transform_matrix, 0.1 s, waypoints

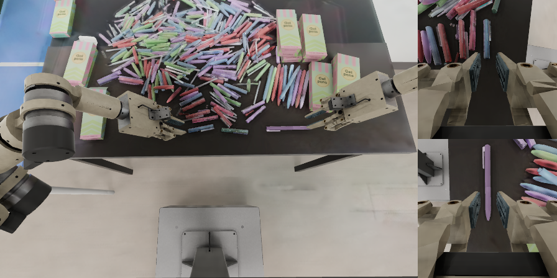R 509 -293 65, 0 37 -93, 100 0 0, 23. L 495 84 56, 10 -52 -85, -98 -19 0, 21. Base. Head 0 74. Camera 305 0 592, 28 0 -96, -1 -100 0
right matrix: 0.002 1.000 -0.001 0.509 0.928 -0.002 0.373 -0.293 0.373 -0.002 -0.928 0.065; gripper: 0.023
left matrix: 0.160 -0.982 0.099 0.495 -0.833 -0.188 -0.520 0.084 0.530 0.001 -0.848 0.056; gripper: 0.021
base: 0.000 0.000 0.000
head: 0.001 1.300

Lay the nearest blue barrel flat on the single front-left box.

right matrix: -0.005 1.000 0.000 0.509 0.926 0.005 0.376 -0.293 0.376 0.002 -0.926 0.067; gripper: 0.024
left matrix: 0.157 -0.983 0.097 0.495 -0.835 -0.185 -0.519 0.084 0.528 0.001 -0.849 0.056; gripper: 0.020
head: 0.000 1.294
